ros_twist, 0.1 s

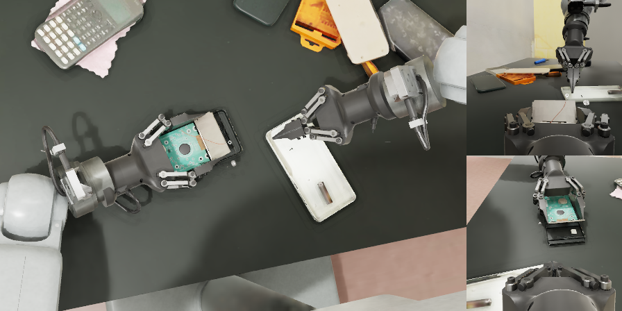R 296 -58 28, -9 71 -70, 99 14 2, 2. L 312 48 28, 26 -95 -18, -96 -27 1, 73. Camera 178 173 858, 12 -18 -98, -18 -97 16

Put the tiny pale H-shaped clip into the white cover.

right_twist: {linear: {x: -0.013, y: -0.066, z: -0.038}, angular: {x: 0.00, y: 0.00, z: 0.00}}
right_gripper: {position: 0.000}
left_twist: {linear: {x: 0.000, y: 0.000, z: 0.000}, angular: {x: 0.00, y: 0.00, z: 0.00}}
left_gripper: {position: 0.069}
